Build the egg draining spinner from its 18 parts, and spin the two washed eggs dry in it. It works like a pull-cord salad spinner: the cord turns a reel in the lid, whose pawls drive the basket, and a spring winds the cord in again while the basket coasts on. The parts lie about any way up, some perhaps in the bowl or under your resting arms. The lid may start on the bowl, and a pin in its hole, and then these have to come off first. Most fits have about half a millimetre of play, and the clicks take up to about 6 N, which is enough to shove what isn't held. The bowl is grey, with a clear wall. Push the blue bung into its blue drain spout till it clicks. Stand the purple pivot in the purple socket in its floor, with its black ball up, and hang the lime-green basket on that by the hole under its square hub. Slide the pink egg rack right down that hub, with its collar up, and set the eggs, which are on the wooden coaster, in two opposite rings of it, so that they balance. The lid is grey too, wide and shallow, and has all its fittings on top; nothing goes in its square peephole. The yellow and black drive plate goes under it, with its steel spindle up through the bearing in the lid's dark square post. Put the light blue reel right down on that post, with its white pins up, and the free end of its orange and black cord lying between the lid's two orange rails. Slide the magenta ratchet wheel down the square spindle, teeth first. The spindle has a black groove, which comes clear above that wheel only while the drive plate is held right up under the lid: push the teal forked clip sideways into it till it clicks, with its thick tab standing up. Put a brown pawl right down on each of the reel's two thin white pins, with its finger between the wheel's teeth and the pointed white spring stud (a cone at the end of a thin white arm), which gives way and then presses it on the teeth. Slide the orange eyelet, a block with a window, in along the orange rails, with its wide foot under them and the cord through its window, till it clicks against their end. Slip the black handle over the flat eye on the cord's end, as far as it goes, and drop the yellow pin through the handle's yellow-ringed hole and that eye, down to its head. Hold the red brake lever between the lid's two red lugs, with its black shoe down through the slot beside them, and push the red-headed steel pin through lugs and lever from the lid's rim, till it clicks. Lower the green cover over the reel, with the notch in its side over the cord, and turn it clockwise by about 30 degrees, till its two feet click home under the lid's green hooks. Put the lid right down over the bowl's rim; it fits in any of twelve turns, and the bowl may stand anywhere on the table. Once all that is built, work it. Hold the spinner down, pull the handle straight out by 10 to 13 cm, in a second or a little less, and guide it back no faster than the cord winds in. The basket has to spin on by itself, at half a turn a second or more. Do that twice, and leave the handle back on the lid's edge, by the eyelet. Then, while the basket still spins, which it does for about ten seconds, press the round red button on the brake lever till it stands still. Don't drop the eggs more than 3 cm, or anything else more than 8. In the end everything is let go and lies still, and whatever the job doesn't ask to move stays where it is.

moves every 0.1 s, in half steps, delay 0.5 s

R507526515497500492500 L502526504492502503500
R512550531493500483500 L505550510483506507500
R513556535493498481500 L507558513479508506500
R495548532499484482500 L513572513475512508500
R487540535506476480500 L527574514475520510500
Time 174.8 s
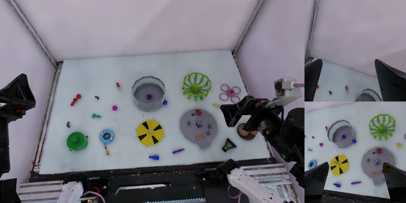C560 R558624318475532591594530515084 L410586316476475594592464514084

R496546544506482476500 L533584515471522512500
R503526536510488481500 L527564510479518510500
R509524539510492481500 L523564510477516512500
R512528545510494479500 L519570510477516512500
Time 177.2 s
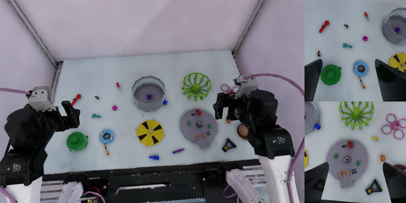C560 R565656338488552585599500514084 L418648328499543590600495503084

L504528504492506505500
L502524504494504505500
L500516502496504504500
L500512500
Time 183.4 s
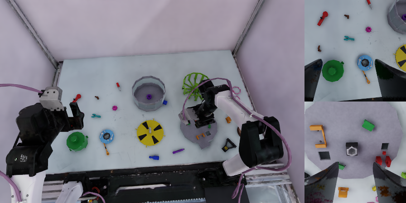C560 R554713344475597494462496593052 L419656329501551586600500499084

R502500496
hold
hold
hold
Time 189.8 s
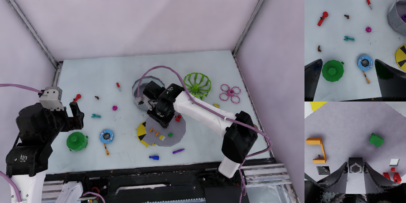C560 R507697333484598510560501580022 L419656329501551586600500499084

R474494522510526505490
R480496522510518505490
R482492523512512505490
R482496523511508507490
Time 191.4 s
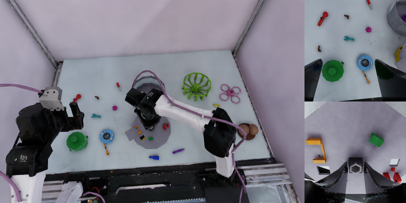C560 R492703333490598517586500552022 L419656329501551586600500499084

R498496506
R500496504
R502496502
hold
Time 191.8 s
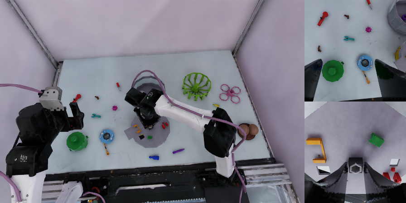C560 R491703334489597520586500551022 L419656329501551586600500499084

hold
hold
hold
hold
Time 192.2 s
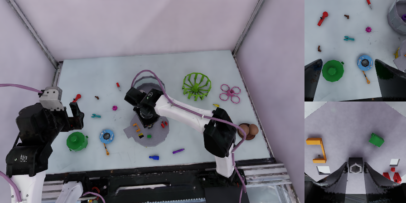C560 R490703335488597521586499551022 L419656329501551586600500499084

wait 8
R502502502
R504506506500502500490
R504510506
R502514506
R504518506
R502520506
R502516506
R500512504
R500510504
R502510502
R502510502
R502510502
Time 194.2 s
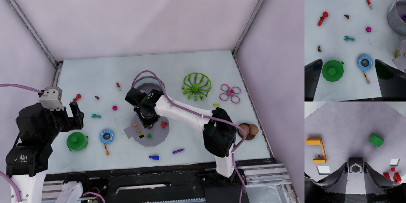C560 R490704336488597522586499551022 L419656329501551586600500499084

R502510502
R502508502
R502506502
R500506500
hold
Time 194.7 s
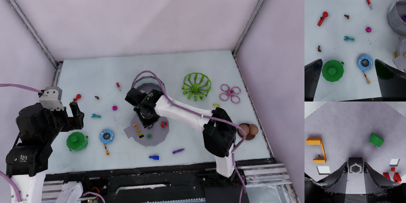C560 R490705336488597522586500551022 L419656329501551586600500499084

R500504498
R500504498
R500504498
hold
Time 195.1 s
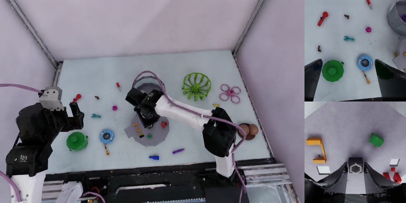C560 R491705336488597522586500550022 L419656329501551586600500499084

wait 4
R500502500500502500490
R500504500
R498506498
R498508496
R496508496
R498508498
R496508500
R496508500
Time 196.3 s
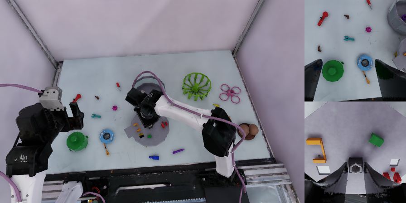C560 R491706336488597522586499550022 L419656329501551586600500499084

R496508500
R496506500
R496508498
R496506498
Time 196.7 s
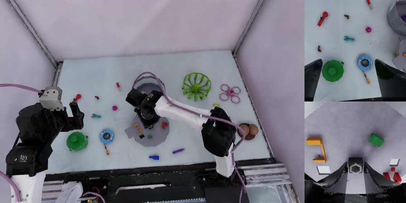C560 R491707336489597521587499550022 L419656329501551586600500499084

R496506498
R496504500
hold
hold
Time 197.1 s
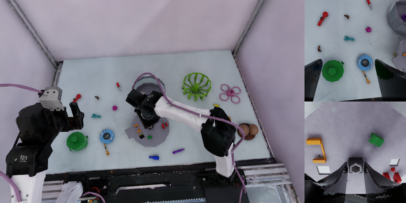C560 R491708336488597521587499550022 L419656329501551586600500499084

hold
hold
R498506498
R498512498
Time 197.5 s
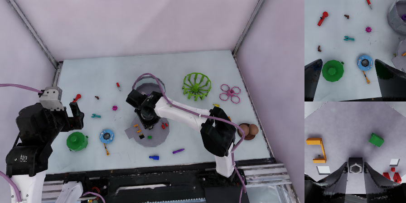C560 R491709336488597521587499550022 L419656329501551586600500499084

R500514498
R498514500
R496514500
R496512500
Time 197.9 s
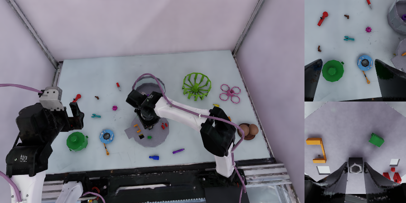C560 R491709336488597522587500549022 L419656329501551586600500499084

R498514500
R498516500
R496514500
R496516500
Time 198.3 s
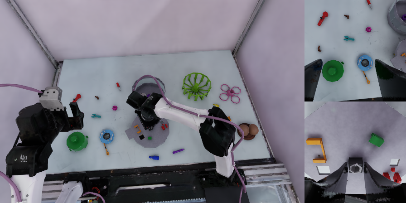C560 R491711336489597521587500549022 L419656329501551586600500499084

R496516500
R496514500
R496514500
R496514500
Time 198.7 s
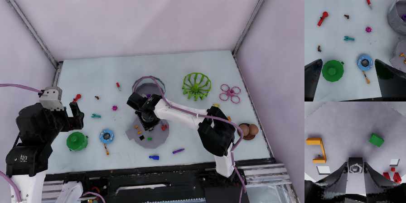C560 R491714336489597521587500549022 L419656329501551586600500499084

R496514500
R496514500
R496516500
R496514500
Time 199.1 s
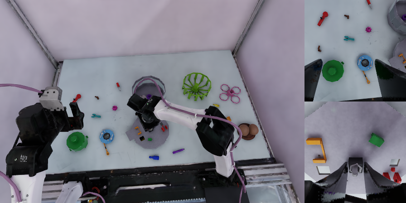C560 R491716336489597521587500549022 L419656329501551586600500499084

R498514500
R498514500
R496514500
R496514500
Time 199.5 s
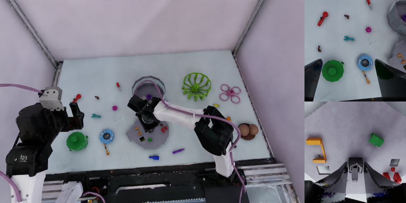C560 R491719336489597521587500549022 L419656329501551586600500499084

R496510500
R498508498
R498508498
R498508498
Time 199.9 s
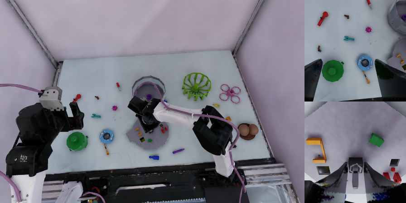C560 R491721336488597521587500549022 L419656329501551586600500499084

R500500500
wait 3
R500500500500500500530
R500500500500500500530
R500500500500500500526
hold
R504502498
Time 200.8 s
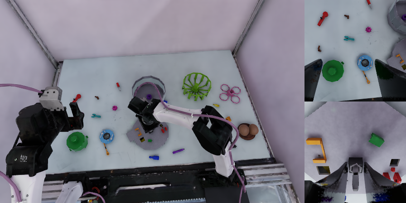C560 R491721336488597522587499549022 L419656329501551586600500499084

R504502498
R504502498
R502500498
hold
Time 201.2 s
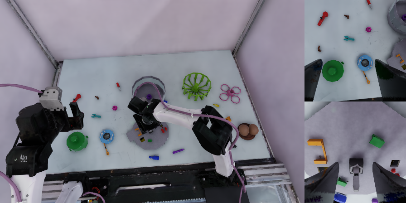C560 R490721337488597522587500549050 L419656329501551586600500499084

R502488498 L508530501490492497500
R502478498 L516558501480486494500
R502478498 L516560501480486494500
R502462498 L510582501472480494500
R498446502 L506590500468474493500
R496436504 L510594501466476493500
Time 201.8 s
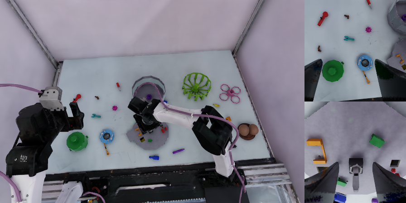C560 R491722336488597522587500549050 L419656329501551586600500499084

R492424505 L514602499462474493500
R496422502 L512604497462472493500
R500422500 L512596495466474493500
R500432500 L513598493466474493500
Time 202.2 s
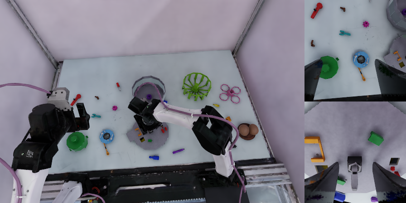C560 R492721336490597521587499549050 L423662329500558582600497502084

R500442500 L515598493466474493500
R498450502504500506500 L515592493468476493500
R496452502504500506500 L516594495468476493500
R494452504505500508500 L518594499468474493500
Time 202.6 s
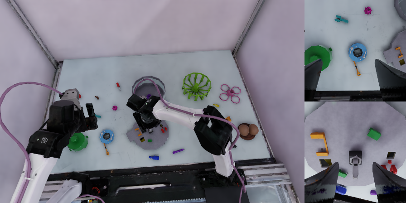C560 R491716336490597521587498549050 L426676330496571571599495511084

R494456505505500508500 L518588499470476494500
R496470504504500506500 L518586499472478494500
R498488502 L516578497476480494500
R500506500 L518570497478482494500
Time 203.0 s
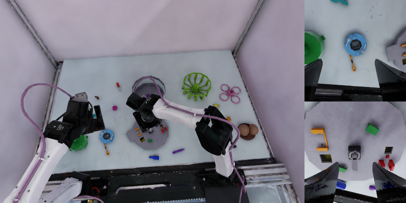C560 R492714336492598520587497549050 L429690330492583556598495521084

R502514498 L518560495480486494500
R502514498 L515548493484488495500
R502512500 L511540491486490495500
R500512500 L509536491488492495500
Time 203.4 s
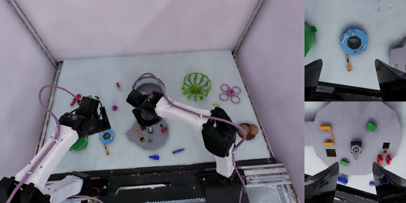C560 R491707336487597523587500549050 L432702330489590541595497532084

R502512500 L509536489486494497500
R500512498 L507536487486494497500
R500512498 L505534484486494499500
R500512498 L505532484486494497500
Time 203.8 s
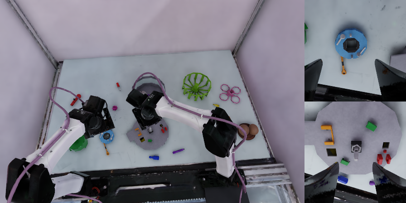C560 R491707336487597523587500549050 L434710331489594533593498538084

R500510500 L505530484488494499500
R500508500 L503526484490496499500
R500504500 L501520484492498499500
L499516484492498499500
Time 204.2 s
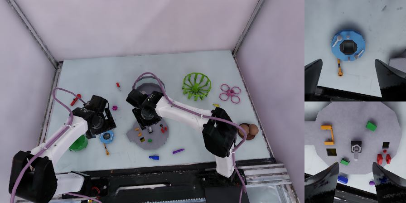C560 R491707336487597523587500549050 L435713332489595529591498540084

L499514482492498499500
L497514482492498501500
L497514482492498501500
L497514484492500501500
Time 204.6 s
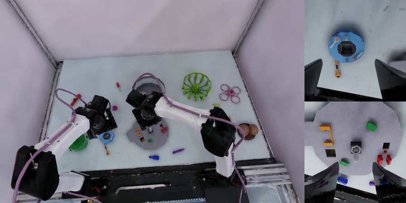C560 R491708336489597522587499549050 L436715332489596527591498542084

L499510486494500502500
L499506490
L498502494
L498500496
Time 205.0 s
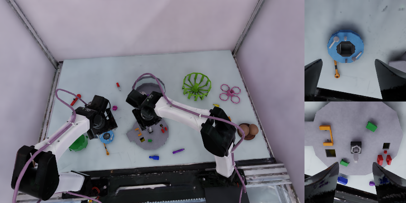C560 R491708336489597522587499549050 L436716332490596527590498543084

hold
hold
L494512500
L492524503498498500500
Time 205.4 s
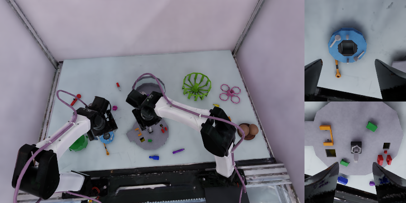C560 R491708336488597522587500549050 L436717330489596524590499543084

L492524505
L493526513
L496522520506500498500
L494522522506500498500
L494518520506500498500
